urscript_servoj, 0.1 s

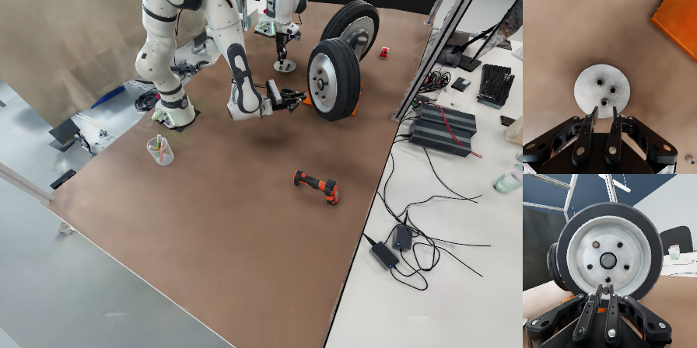R joints 24 25 -10 -144 148 98 -157, 547 -242 148, 67 74 0, 72 -65 -25, 20. L joints -48 13 -11 -141 3 155 -105, 255 110 59, 1 -4 -100, 70 -72 3, 34. Camera 853 -1130 863, -29 48 -83, 87 50 -2
servoj([0.4116, 0.4355, -0.1677, -2.5116, 2.5776, 1.7022, -2.7315]) # right
rq_move(197) # right
servoj([-0.8454, 0.2189, -0.1874, -2.4687, 0.0579, 2.7023, -1.8252]) # left
rq_move(157) # left

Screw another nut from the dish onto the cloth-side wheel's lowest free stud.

servoj([0.4146, 0.4368, -0.1697, -2.5067, 2.5759, 1.7097, -2.7253]) # right
rq_move(254) # right
servoj([-0.8530, 0.2305, -0.1731, -2.4608, 0.0841, 2.6720, -1.8340]) # left
rq_move(155) # left
